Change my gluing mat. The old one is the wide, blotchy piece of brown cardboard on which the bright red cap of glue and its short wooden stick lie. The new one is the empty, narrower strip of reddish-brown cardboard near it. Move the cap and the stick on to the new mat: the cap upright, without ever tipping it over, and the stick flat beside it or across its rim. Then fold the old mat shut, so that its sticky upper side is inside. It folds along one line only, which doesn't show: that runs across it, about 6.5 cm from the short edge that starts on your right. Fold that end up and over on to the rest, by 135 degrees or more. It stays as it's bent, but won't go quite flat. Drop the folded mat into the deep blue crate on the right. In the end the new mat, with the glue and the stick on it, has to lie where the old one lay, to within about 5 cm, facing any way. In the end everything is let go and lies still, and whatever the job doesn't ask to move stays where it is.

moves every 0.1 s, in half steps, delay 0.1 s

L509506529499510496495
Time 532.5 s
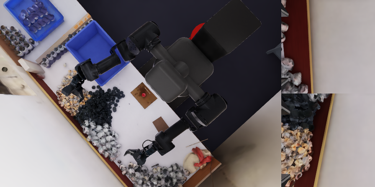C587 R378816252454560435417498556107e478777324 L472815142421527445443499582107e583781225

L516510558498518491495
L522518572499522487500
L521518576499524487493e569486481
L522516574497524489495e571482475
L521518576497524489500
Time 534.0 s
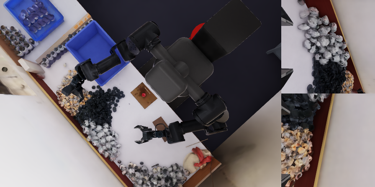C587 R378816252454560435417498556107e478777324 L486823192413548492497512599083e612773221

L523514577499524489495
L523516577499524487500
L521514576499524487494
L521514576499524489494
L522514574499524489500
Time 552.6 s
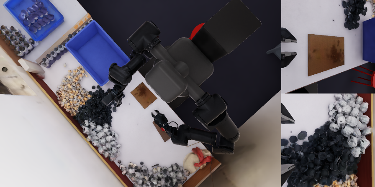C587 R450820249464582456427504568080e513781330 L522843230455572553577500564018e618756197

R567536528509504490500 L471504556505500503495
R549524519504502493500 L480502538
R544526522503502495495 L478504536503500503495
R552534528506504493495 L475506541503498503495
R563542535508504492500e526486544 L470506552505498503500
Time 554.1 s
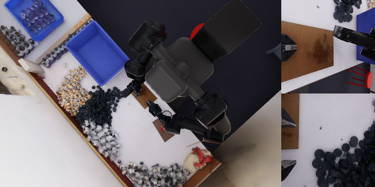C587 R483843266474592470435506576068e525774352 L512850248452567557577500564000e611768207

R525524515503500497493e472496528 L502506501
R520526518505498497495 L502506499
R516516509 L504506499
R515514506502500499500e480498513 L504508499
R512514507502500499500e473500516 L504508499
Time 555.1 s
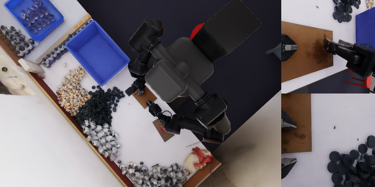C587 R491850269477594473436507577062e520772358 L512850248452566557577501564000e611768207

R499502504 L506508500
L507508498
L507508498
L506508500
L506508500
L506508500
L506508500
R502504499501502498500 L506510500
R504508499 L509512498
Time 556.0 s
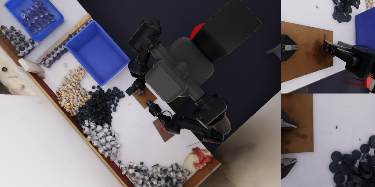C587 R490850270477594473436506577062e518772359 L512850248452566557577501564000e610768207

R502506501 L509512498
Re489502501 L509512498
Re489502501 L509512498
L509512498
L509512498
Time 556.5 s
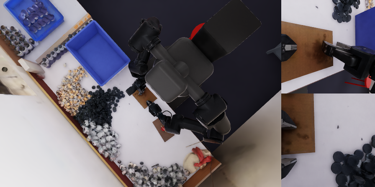C587 R491851270477594474437506577062e517772360 L512850248451566557577501564000e610768207

L509512498
L509512498
L509512498
R500506500 L509512498
R500510500 L509512498
R501512498 L509512498
R499512498 L509512498
R500512500e479502503 L509512498
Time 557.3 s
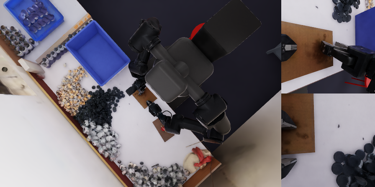C587 R491853269477594473437506577062e516772359 L512850248451566557577501564000e610768207

R500500500 L509512498
R500500500500500500500 L509512498
R500500500 L509512498
L509512498
L509512498
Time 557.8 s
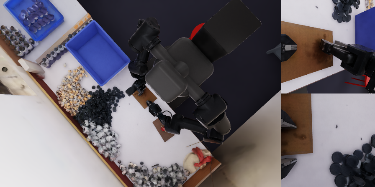C587 R490853269477593473437507578062e515773359 L512850248451566557577501564000e610768207

L509512498
R510500494 L509512498
R515502490502498499500 L509512498
R518502488 L509512498
R512500487 L509512498
R512496487e486504496 L509512498
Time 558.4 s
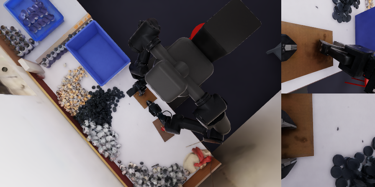C587 R492853268476594475437505578063e515773358 L512850248451566557577501564000e610768207

R514492487e484504500 L509512498
R514484487 L509512498
R514476485 L509512498
R517468484 L509512498
R517464482 L509512498
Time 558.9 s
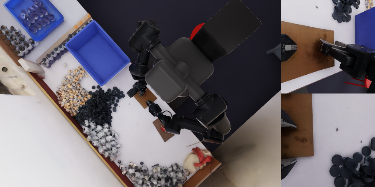C587 R492851268475594476437503577063e513774358 L512850248451566557577501564000e610768207

R520462478e494502498 L509512498
R521460477495500497500e492502498 L509512498
R507478496486498490494 L509512498
R492496514478498482494 L509512498
R473514540483500485490 L509512498
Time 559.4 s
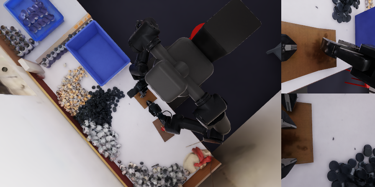C587 R493844266483593467437516576058e511772361 L512850248451566557577501564000e610768207

R470520542485500488493 L509512498
R485526527487500486490 L509512498
R493530519489500489493 L509512498
R504516501493500494500 L509512498
R510504494 L509512498
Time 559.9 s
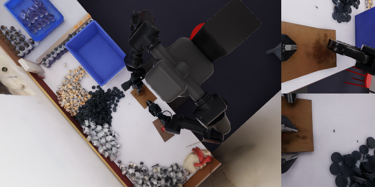C587 R490849270492589456439531573046e506767370 L512850248451566557577501564000e610768207

R512488487 L509512498
R510480486 L509512498
R508474486 L509512498
R511472482 L509512498
R516468479 L509512498
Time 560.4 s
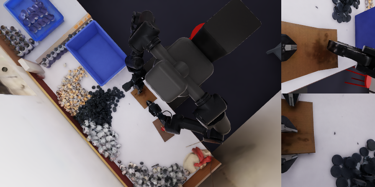C587 R492845269491590457439529574046e507768369 L512850248451566557577501564000e610768207

R519464476 L509512498
R525464467 L509512498
R531468463 L509512498
R535474455491500494500 L509512498
R539478455488500491495 L509512498
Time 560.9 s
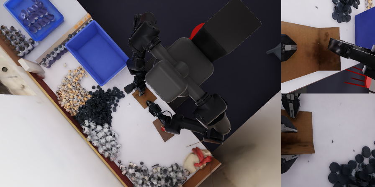C587 R496839263490590457440529574047e509769367 L512850248451566557577501564000e610768207

R535486462482500483489 L509512498
R531494469475498477490 L509512498
R525506476473500476489 L509512498
R522514479475500479492e507496506 L509512498
R521520485477500479491 L509512498
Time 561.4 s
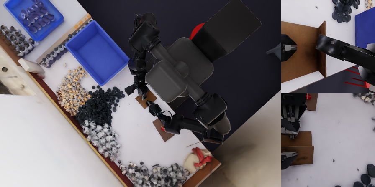C587 R503838254505579439446554565033e510769366 L512850248451566557577501564000e610768207

R518522488478500480494 L509512498
R512518495485500486500 L509512498
R507518498492500492500 L509512498
R505516497494500492500 L509512498
R505518497494500492500 L509512498
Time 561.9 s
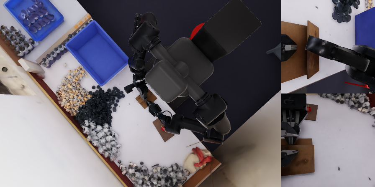C587 R505842252514568428453568556027e510769366 L512850248451566557577501564000e610768207

R505516497495500495500 L509512498
R505516497 L509512498
R504516499 L509512498
R504512499 L509512498
R502508501 L509512498
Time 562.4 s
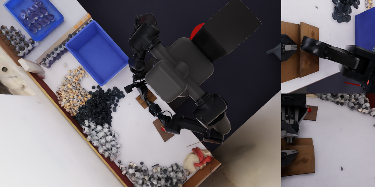C587 R506845251515566427455571555027e510770365 L512850248451566557577501564000e610768207

R502504501 L509512498
R502504501 L509512498
L509512498
L509512498
L509512498
L509512498
L509512498
R505482503511500511516 L515494491
R509462505523502523516 L520476487
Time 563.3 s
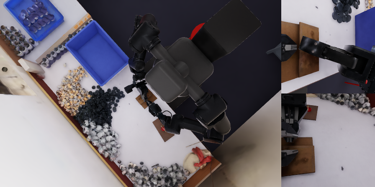C587 R506845251514568428454569556029e511770365 L512850248452566557577501564000e611767206

R508472510524504525532 L526464474501500498514
R505492514519502522524 L525462469500500500510
R501502513513502514515 L522476473500500500508
R499512512513502514523 L518482480500500500511
R496522514516502517520 L518484480500500500510
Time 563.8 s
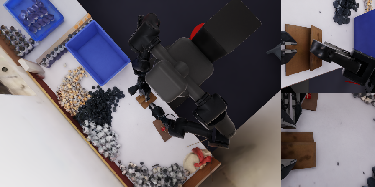C587 R505843255496582442444546569068e515770365 L518842242452567557577500564012e616761202

R499520510515500514514 L515484481500498500507
R501512504508500508500 L509490488
R499510504506500508500 L505496495
R498512506508502508500
R499512504510502509500
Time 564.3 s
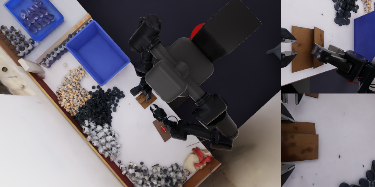C587 R505847257488586451440533573083e517770363 L520841240452567557577500564019e618758200

R499512502508500510500e492506492
R499512502508500510500e488506493
R499512504508500508500
R500506500
hold
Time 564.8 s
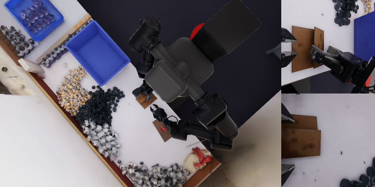C587 R505850258481588456439524575083e517771361 L520840240452567557576500564019e619758200

hold
hold
R497504497499498502500
R497510497
R499512498
R500512500
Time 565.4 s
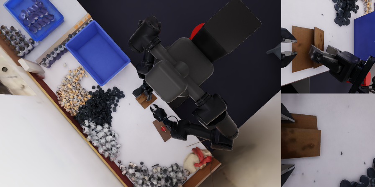C587 R504851258481588456438524575083e516772361 L520840240452567557576500564019e619758200

R501510498
R500512500e484504498
R500500500
R500500500500500500500
R500500500
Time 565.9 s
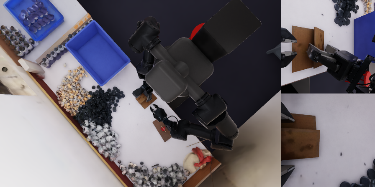C587 R504852257480587456438524575084e515772360 L520840240452567557576500564019e619758200

R502498501
hold
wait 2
R502500509502498499490
R501498513502496499490
R497498512502498499493
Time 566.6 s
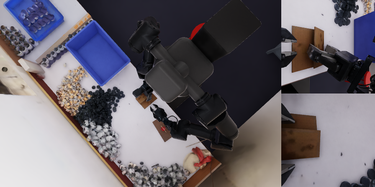C587 R504851257481588456438524575078e515772360 L520840240452567557576500564019e619758200

R497500510501500498486
R498500506500500500487
R501500504500500500491
R501502504500500500495
R501502504500500500495
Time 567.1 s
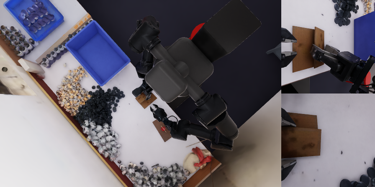C587 R504851259482588456438525574067e514772362 L520840240452567557576500564019e619758200

R499502504502500501495
R499502504502500501505
hold
R487476503 L507502483497502497510
R476448504 L515506467493504496510
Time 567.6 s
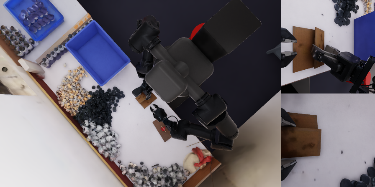C587 R504850260482588457438524574067e513771363 L521841239453567557577500564022e619758199

R461432506497502503500 L515506460493502496516
R460434512495502505500 L511506466493502496511
R460438518497502505500 L512506470495502495507
R476462512 L508504479
R475460510497500503500 L506504477497502497509
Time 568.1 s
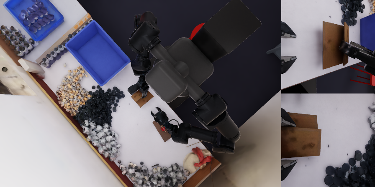C587 R496836262479587455438524575067e510768368 L523841232456571555578500563038e619755197

R469448515497502503500 L509504473495502497509
R456436517496502507500e491482525 L511506468493502496507
R475460510 L508504479
R474460512499502504500 L508504479497502497510
R469448515499502504500 L511506474495502497509
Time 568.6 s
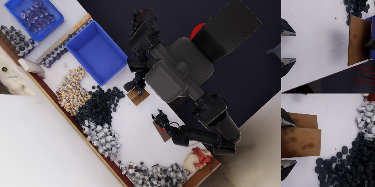C587 R489825266476585454438523575067e507765373 L526842227459574553579500561049e619753195

R458436518496502507500 L511506468493502496506
R474460512 L506504479
R474462512499502504500 L506504477496500499510
R469448515497502503500 L511506474495502497510
R456434517496502507500 L515506469495502495507
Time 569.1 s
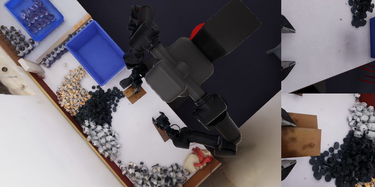C587 R481812269472583452438523575067e504761377 L528843222461577551580500560063e620751193

R474460514 L508504479
R471464515498502506500 L506504477496500499510
R463454521497502505500 L509504475495502497510
R452444524496502507500 L513506468493502496507
R448456534496502507500 L511506468493502496511
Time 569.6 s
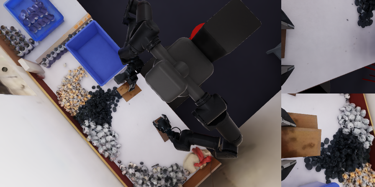C587 R472800274468581451438522575067e500754383 L531844216464580549581500559074e620750192

R443468543498502508500 L513506466493502496509
R445476550498502506500 L513504468495502497507
R447486552498504506500 L513504468495502497511
R445498558500504506500 L513506468495502497510
R447504560500504506500 L511506468493502496507
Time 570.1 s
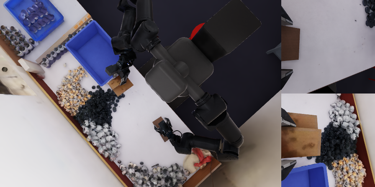C587 R460795283464578448438521575067e499743391 L534845210467582546582500558088e620748190

R467504539 L506504477495502497500
R468506541499504504500 L506504479497502497510
R459504547497502505500 L511506474495502497509
R448510563499504504500 L512508470493502496507
R469506539 L507504481
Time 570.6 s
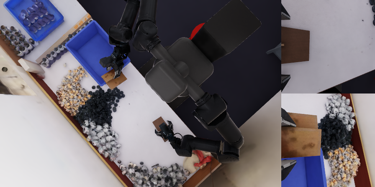C587 R450796294460575447438520575067e506734395 L536846205470585543583500556101e620747189

R468508541501504504500 L504506486499500498505
R462508548498502506500 L504510486
R454514562498504506500 L504514485497500497500
R473508540 L502510492
R473510540499504502500 L501510496
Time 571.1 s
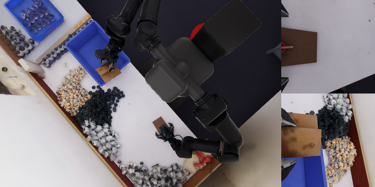C587 R441798305457573447438518576067e512729396 L537848201471586541583500556106e619747189

R462510548497502503500 L503514497
R457514559498504506500 L502514499
R473510540 L502510501
R479508532499504502500 L500508500
R476504529 L500508500
